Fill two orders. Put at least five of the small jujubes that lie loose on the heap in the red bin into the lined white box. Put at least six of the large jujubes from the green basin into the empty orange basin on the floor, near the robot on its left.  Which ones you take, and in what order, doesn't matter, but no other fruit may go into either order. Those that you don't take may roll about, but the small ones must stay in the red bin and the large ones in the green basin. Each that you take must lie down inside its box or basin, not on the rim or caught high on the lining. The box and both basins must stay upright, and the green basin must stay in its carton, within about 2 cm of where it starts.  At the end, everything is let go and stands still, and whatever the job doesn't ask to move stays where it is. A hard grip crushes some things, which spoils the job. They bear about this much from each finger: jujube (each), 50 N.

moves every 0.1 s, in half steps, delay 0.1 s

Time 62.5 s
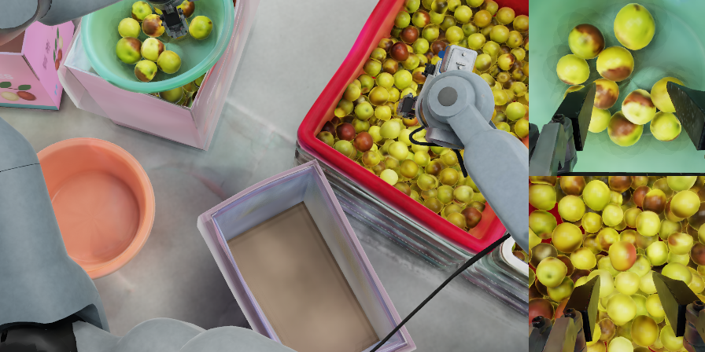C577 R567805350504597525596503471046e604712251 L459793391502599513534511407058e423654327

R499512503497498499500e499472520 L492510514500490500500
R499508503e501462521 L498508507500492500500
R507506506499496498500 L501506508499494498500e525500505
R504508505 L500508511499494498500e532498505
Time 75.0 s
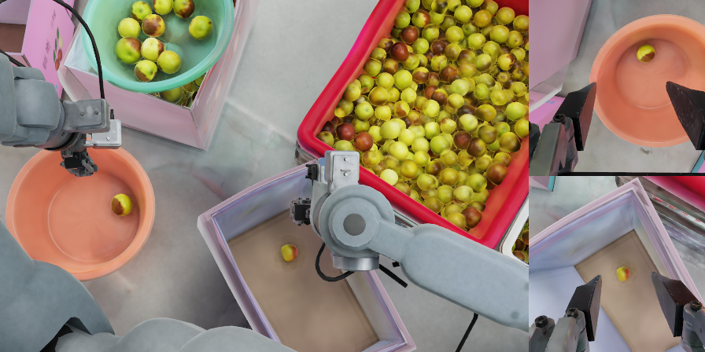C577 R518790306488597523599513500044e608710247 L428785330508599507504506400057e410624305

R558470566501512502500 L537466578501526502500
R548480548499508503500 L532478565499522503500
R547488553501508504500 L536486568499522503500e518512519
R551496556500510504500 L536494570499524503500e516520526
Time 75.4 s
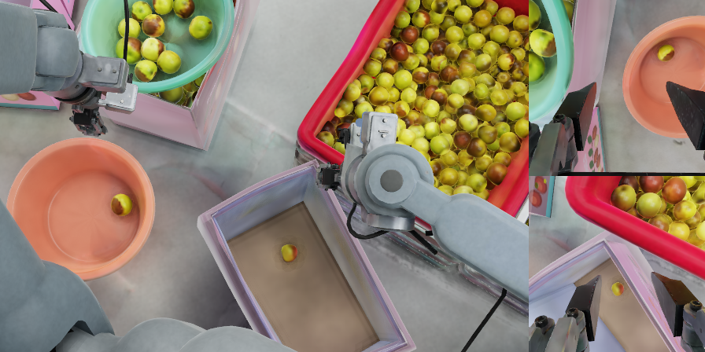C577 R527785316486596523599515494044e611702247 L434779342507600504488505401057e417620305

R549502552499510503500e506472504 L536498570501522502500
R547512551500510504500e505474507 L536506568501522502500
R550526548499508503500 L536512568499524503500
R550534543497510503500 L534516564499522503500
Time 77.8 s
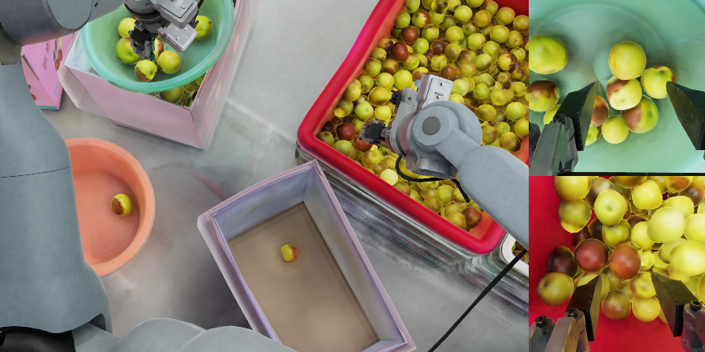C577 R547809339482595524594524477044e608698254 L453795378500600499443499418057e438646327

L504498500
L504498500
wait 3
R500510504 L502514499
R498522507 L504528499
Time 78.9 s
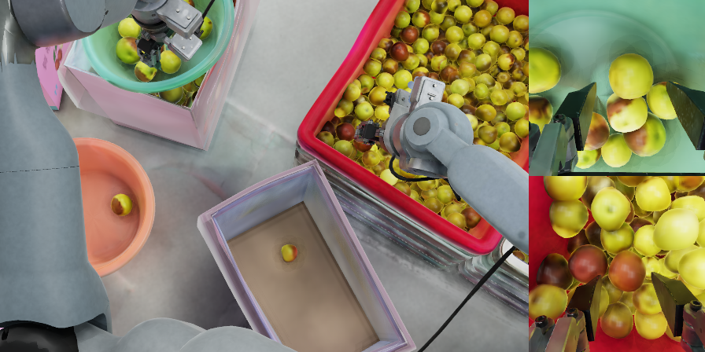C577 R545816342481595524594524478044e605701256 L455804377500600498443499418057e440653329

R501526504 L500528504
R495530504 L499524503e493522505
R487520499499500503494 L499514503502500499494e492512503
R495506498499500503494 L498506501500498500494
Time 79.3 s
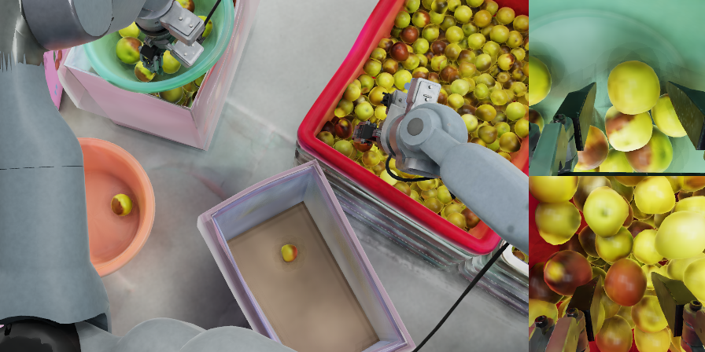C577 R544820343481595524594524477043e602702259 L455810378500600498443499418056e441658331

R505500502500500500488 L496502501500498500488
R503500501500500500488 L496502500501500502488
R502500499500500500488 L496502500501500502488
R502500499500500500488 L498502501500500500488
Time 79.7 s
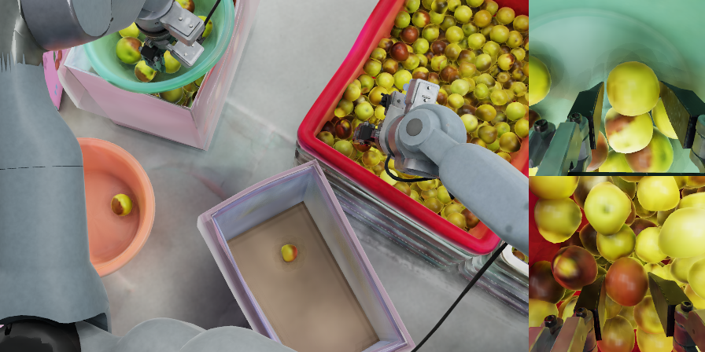C577 R544821343481595524594525477036e602702259 L455810378501600498443499418043e440659331

R502500499500500500494 L498502501500500500488
R500500500500500500494 L498502501500500500494
R500500500500500500494 L498500501500500500494
R504480494500500500504 L498480501500500500494
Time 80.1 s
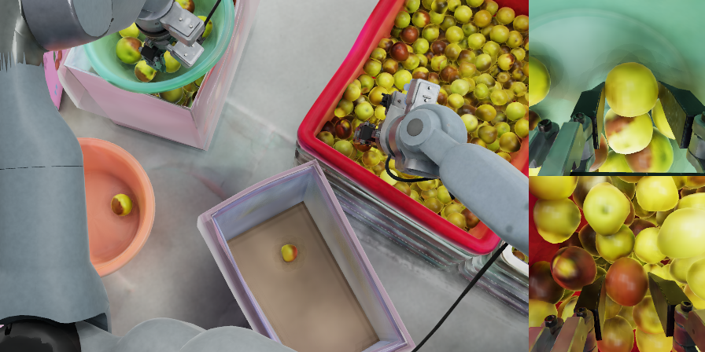C577 R545821343481595524594525477036e603702258 L455810378501600498443499418041e440658331

R507462489 L498462501500500500504
R513434484e529450485 L500432500
R517420477e535440479 L500412500
R513434484 L501428502
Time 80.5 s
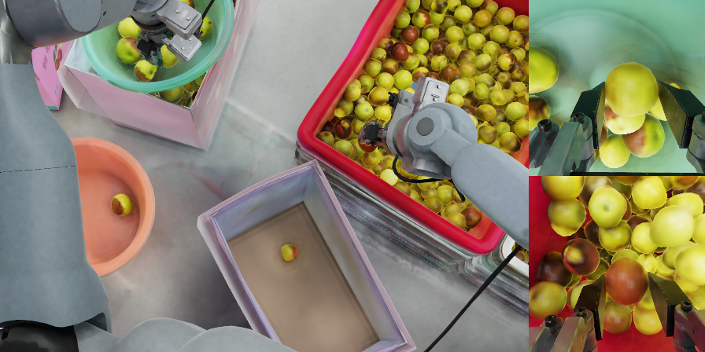C577 R547812340481595524594525477036e606697256 L454801377500600498443499418042e439652329

R505456490 L503452501e477468485
R497480492 L498480494e481488494
R499490498 L504492499
R498498501 L506498498
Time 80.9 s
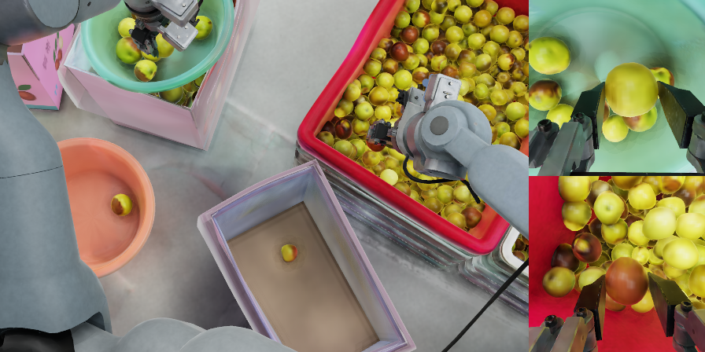C577 R548804338481595524594525477036e610691254 L454793378500600499443499418042e435646326

L504498499
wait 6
R499480496 L491488488502502499500
R497462491 L480476475502504499500
R489430481501496497500 L461460453504508499500
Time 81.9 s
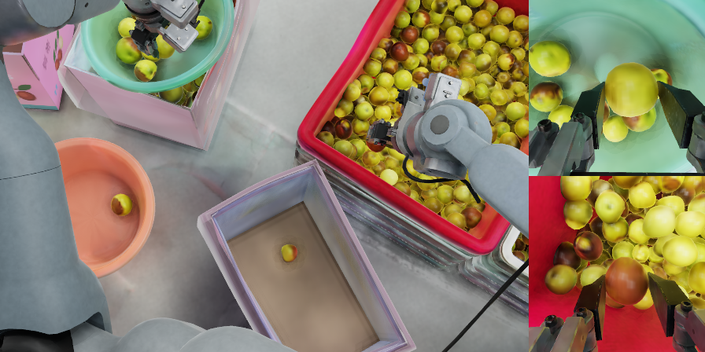C577 R548802338481595524594524477036e610689253 L454791376501600499442500419042e433643325

R481410471500492496500 L450448433506512498500
R470418464503490497500 L450454429504510499500
R467440457503492497500 L457468435503508497500e436454453
R467456450501494497500 L461474442503506497500e439466456
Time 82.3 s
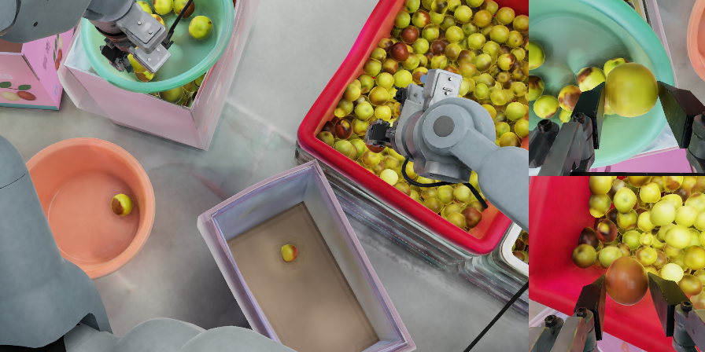C577 R545787332483596524596522481036e613682250 L444782366502600503436503424042e424631317

R462466448501492497500 L461480440503506497500
R460478444501492497500 L461484440504508499500
R458486439501492497500 L458490439502506499500
R457498437501492497500e505520490 L458498439503508497500e451484460
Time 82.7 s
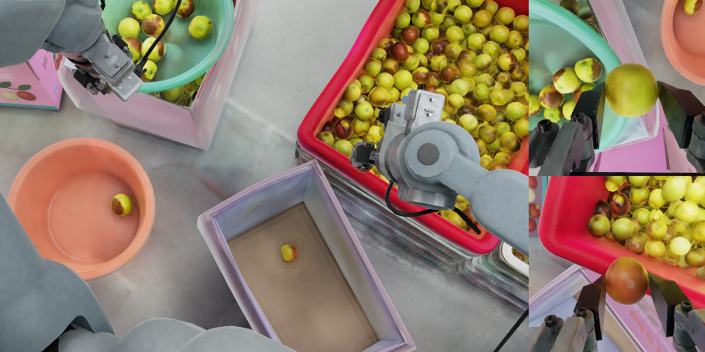C577 R538781322484596524597520485036e615679248 L436778354503600506431506428042e414625308

R457508435500492496500e504532492 L456504439503508497500e449490461
R456514438499494498500 L457508437501506497500
R456520439499492498500 L461518442503506497500
R459528441499492498500 L460528442504506499500
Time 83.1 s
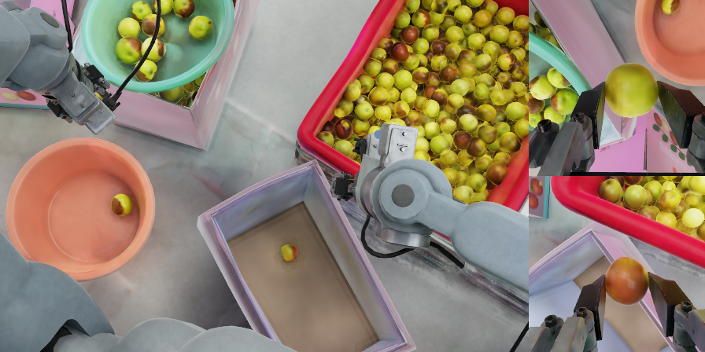C577 R530782311486596524598517489036e615683247 L428779344505600509427510433042e406623301

R460534438499492498500e491540505 L461532440502506499500
R466542442499494496500e491546505 L468542448501506497500
R464548443499494496500 L471554455501506497500e464538507
R468550448499492498500 L470556458502506499500e466544511
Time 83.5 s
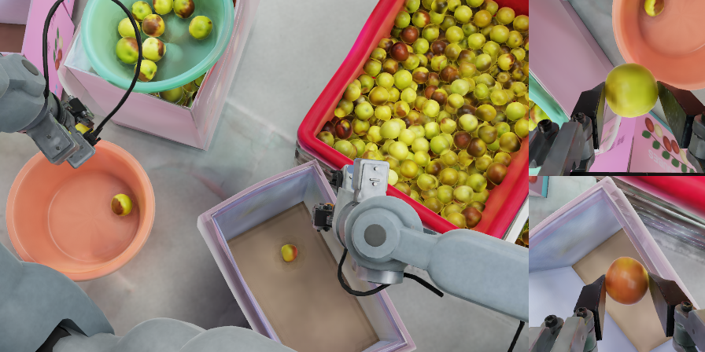C577 R524788302487596524599515493036e614689248 L422785335507599511424512437042e402624300

R474556452499492498500 L479562467504506499500
R477564460499494496500 L484570474501508497500
R477564460499494496500 L485570478501508497500
R486568467499494496500e484554497 L488570490
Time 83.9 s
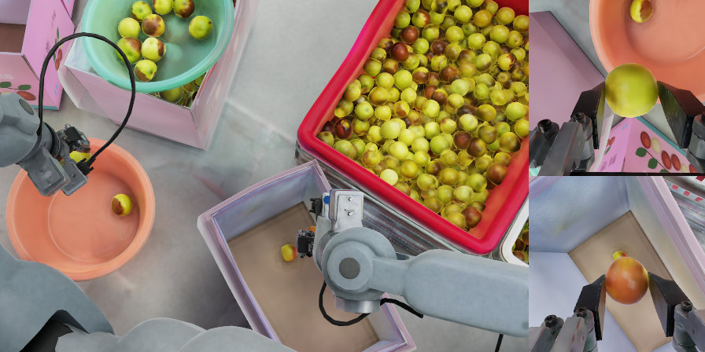C577 R518800293489596525599512499036e610697251 L417799328509599513420515442042e394637303

R491572471499494496500e486556492 L491572488
R493572475499494496500 L493570492
R490572480499494498500 L493572494
R494576483499494498500 L494574496
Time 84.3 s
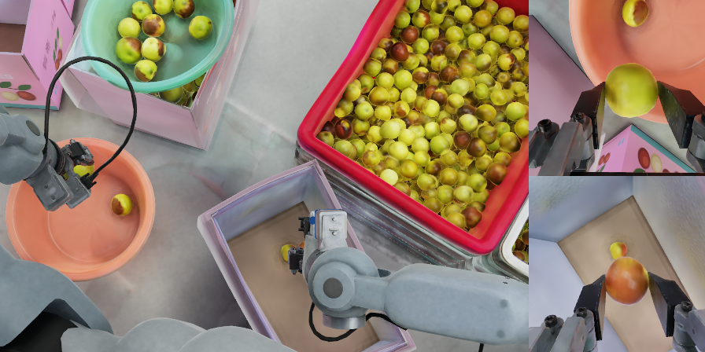C577 R516813289490596525600509503036e606707252 L416813326509599514419516444042e388651306

R496574482499494496500 L494572496
R499574485499494496500e480548492 L493572498e467580487
R498576490500494496500e479550489 L495574498e482578496
R500576487 L493572498
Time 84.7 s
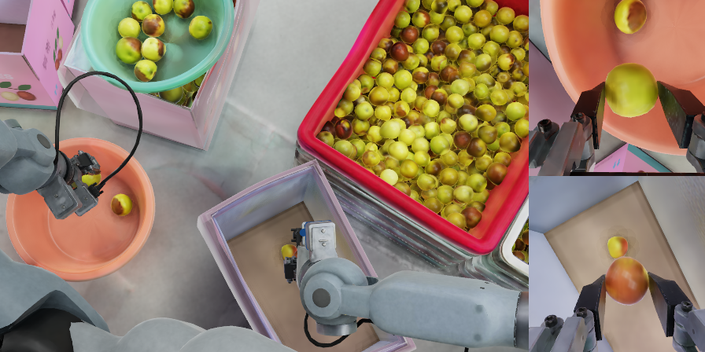C577 R515827287492596525599507508036e602714252 L416827326509599513419515444042e383666306

R496574489 L496572500
R501574491499498498500 L495574498
R504568492 L494568496
R502546493e490530485 L492544496
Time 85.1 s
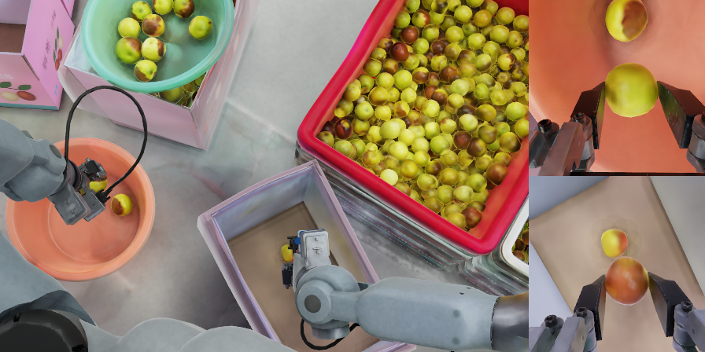C577 R515841286492596525599505510036e598722251 L416841326510599514419516443042e388678311

R501536497e493528481 L493536498
R499534496 L496536500
R500534496 L497534499e537526525
R499526496 L495526498e537520525
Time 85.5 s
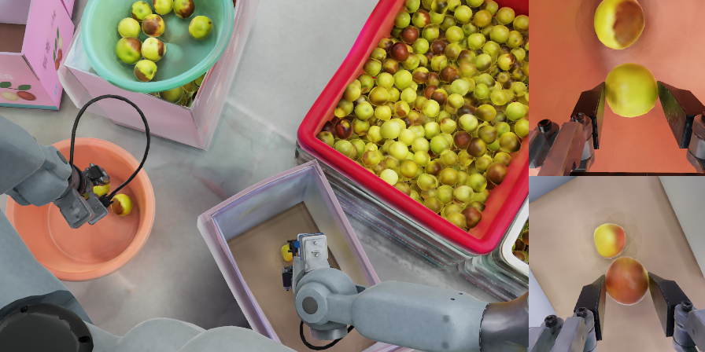C577 R515849286493597525599505510036e596727249 L416849326510599514419516443042e393685315

R499522496 L495522498
R499516498 L492516495
R499514496 L495512498
R497514497 L500512500e527510516
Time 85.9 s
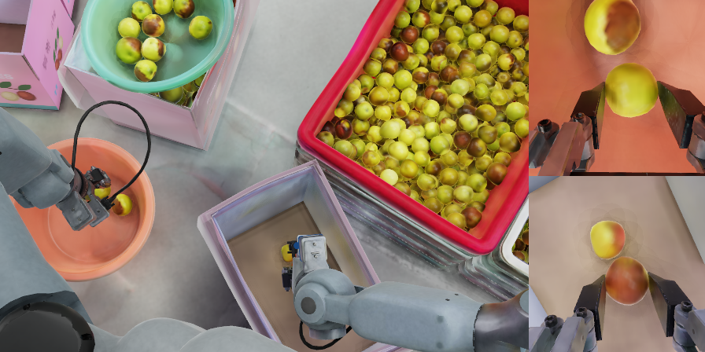C577 R516852286493597525599505509036e594728248 L415852325509599513419515443042e398688318

R496514495e497514486 L500514500e532512518
R499514496e499516485 L497514497
R499514496 L492514495
R499508498498500501514 L496508495498500501514
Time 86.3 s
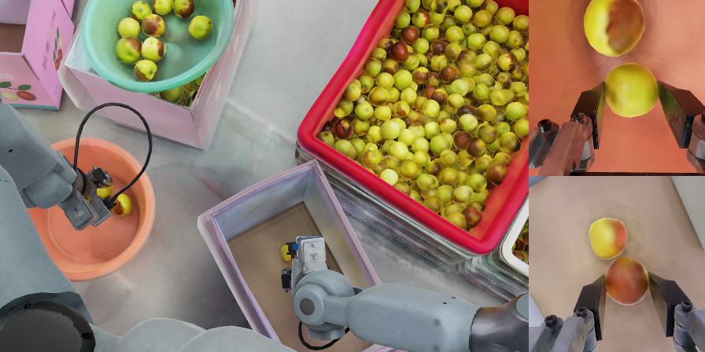C577 R515855286493597525599505510036e594730247 L415855326509599514419515443042e402690320

R497504497498500501513 L499504498500500500513e511502507
R497500497501500502510 L500502500500500500510e510502505
hold
R497502497
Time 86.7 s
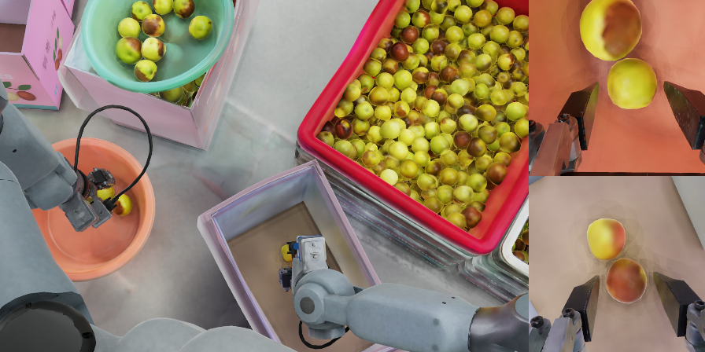C577 R516855286493597525599505509047e593731247 L415855325509599514419515443053e403691321

R496502495
hold
hold
hold
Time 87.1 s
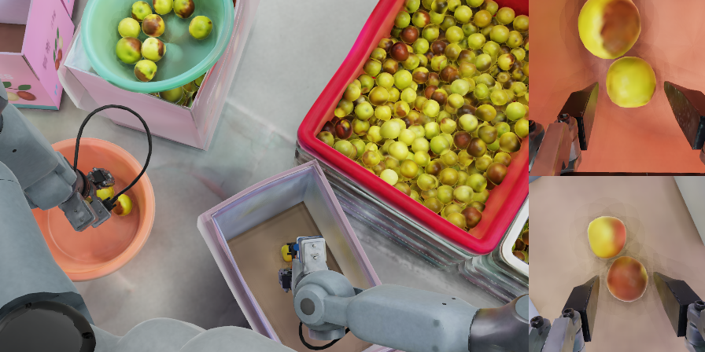C577 R515855286492597525599505510048e594731246 L415856325509599513419515443054e403690321

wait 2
R500480500 L500480500
R500462500 L500462500
R500426504 L502430499
R500402506 L501406497
R495390510e534468489 L504398499499484498500
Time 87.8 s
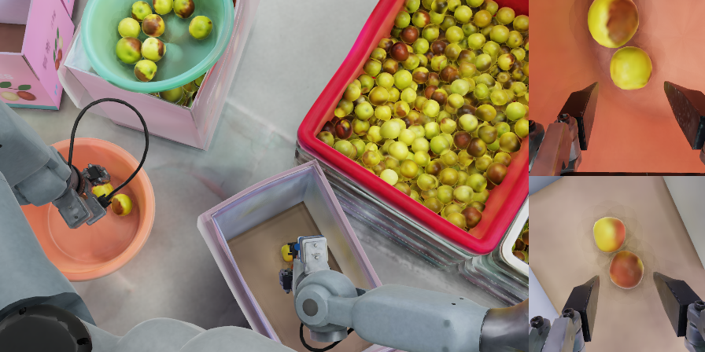C577 R516846285493597524599505509048e597727246 L414846325509599513419514444054e399681319

R495390510e530474484 L506398500499470496500
R493390511 L509398501500466494500
R497388514 L510400503500464494500
R501388519 L507400502499462496500
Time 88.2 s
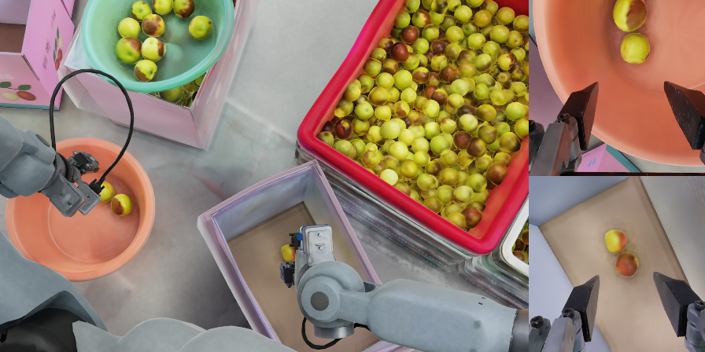C577 R515825286493597524599505509048e603720245 L414825325508599513432515428054e389663310

R504390522e521466499 L507400506499464496500
R509392531504492499500e522460501 L507400508499464496500e505406462
R513396536504488499500 L507400508499464496500e507408457
R525402550506482498500 L514402514499466496500
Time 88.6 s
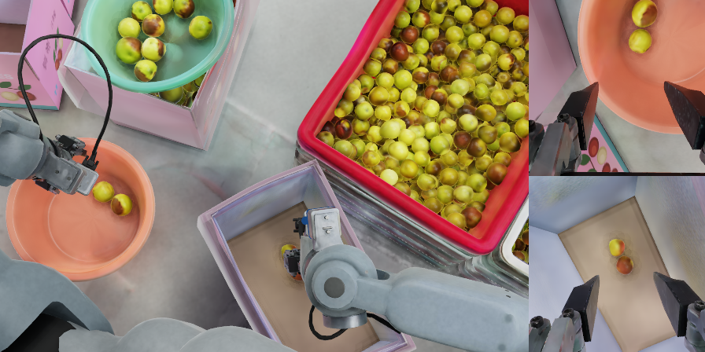C577 R517804289492597524599505513048e608712245 L415806326506599514455515412054e388644303

R535408560506478498500 L516404520499466496500
R547422570506480498500 L525414538500464496500
R554432578507480495500e524404502 L531422550500464496500
R557454575507484495500e518412504 L534442558501470497500
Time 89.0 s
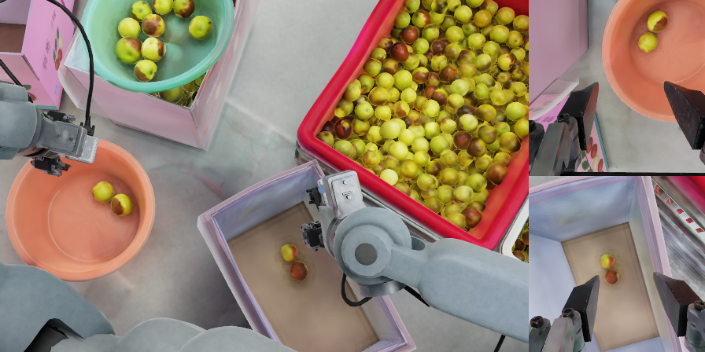C577 R523788300489596524596504528048e613698245 L418788331505599513482514403054e391630295

R559470568505486496500 L534458562501476497500
R555482556502488495500 L532470557499478498500
R551488558503488497500e493394522 L533480560501476497500
R555492561504486494500e484386527 L536490561499476498500e490532519
